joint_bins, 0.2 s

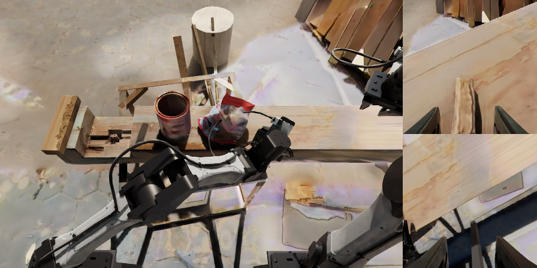R joints -23 106 107 -80 1 6, 351 -454 211, 16 -10 -98, -50 -87 0, 41. L joints -62 155 113 15 -25 -12, 385 -271 26, 75 -52 -41, -57 -82 0, 44. Camera -10 -30 703, 50 1 -87, 0 -100 -1

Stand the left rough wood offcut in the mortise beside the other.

128 128 128 128 128 128 109 128 127 127 128 130 129 116
